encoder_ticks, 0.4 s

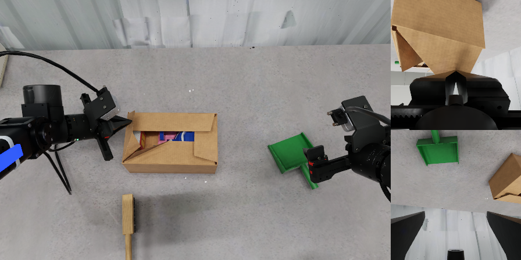R joints -21 64 51 -45 -18 -26, 280 -304 247, 55 12 -82, -17 98 3, 91. L joints -3 114 68 -13 49 55, 425 100 144, 27 -77 -58, 94 33 1, 0. Camera 139 -20 740, 38 -6 -92, -12 -99 1
1814,2771,2628,1533,1839,1757,91,2013,3345,2824,1903,2601,2674,0

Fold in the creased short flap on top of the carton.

1813,2769,2631,1539,1853,1759,92,1967,3399,2785,2037,2580,2608,0
